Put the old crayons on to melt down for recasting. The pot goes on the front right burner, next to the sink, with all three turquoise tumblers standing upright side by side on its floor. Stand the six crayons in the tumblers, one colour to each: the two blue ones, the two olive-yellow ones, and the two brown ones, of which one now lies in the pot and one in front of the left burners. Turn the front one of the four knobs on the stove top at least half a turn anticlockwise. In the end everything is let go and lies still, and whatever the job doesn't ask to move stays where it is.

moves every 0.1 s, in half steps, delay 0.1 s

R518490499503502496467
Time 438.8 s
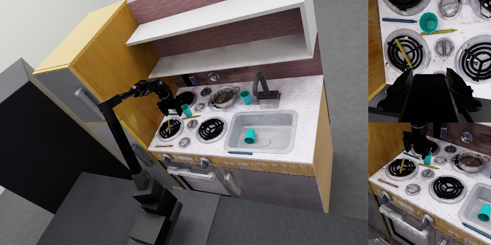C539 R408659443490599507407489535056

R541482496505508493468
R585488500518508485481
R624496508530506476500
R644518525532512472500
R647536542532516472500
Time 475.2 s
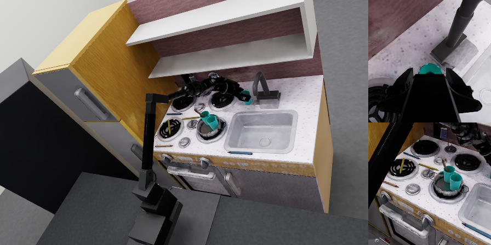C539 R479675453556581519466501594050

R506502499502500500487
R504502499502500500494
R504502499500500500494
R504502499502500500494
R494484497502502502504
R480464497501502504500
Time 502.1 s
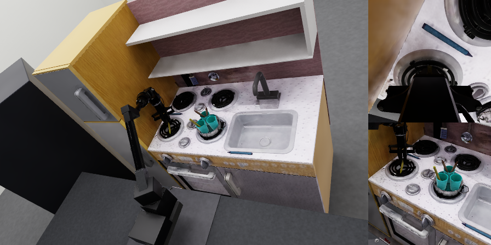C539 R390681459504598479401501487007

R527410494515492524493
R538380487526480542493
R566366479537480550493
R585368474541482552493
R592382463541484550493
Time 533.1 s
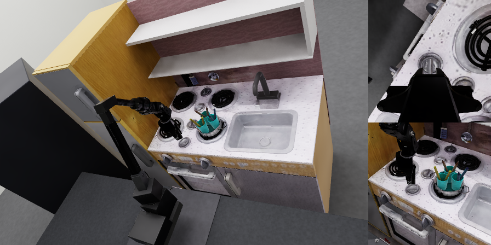C539 R409672425500600501519501402021

R504466501
R504480501
R504488499
R504490499
R504490499
R504490499
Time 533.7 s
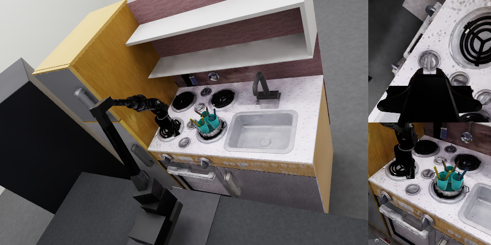C539 R409668426500600502519502402021

R504494501
R504496501
hold
hold
hold
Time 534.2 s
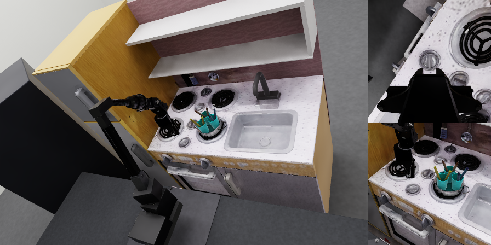C539 R409667425500600502519502402021

hold
hold
hold
hold
hold
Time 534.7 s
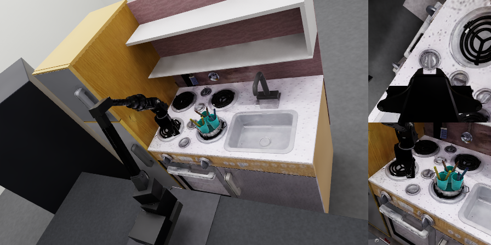C539 R410667425500600502519502402021

hold
hold
hold
hold
hold
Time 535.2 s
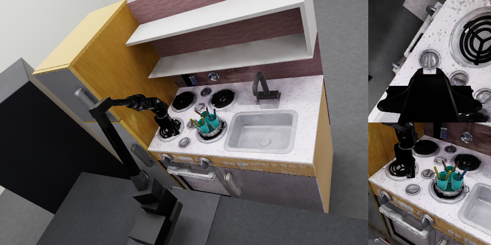C539 R410667425500600502519502402021

done
